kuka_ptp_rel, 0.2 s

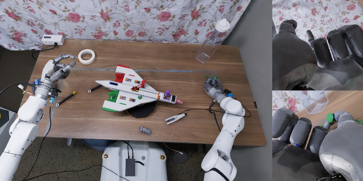R joints -34 -12 35 -55 133 -18 -51, 677 -506 42, 88 -47 -4, -42 -82 39, 13, tips -35 -156 229, -33 -178 232, -13 -144 135, 8 -147 132, 28 -154 129. L joints 70 54 -6 -106 -51 -6 -2, 575 288 349, 35 -94 2, 91 33 -26, 28, tips -60 147 225, -59 184 225, -25 147 126, -5 154 128, 13 161 121. Camera 149 4 947, 43 0 -90, 2 -100 1

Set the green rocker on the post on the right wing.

R: PTP_REL {A1 0.00, A2 0.06, A3 0.14, A4 -0.19, A5 0.20, A6 0.25, A7 -0.35}
R: GRIP(0.0)
L: GRIP(30.2)
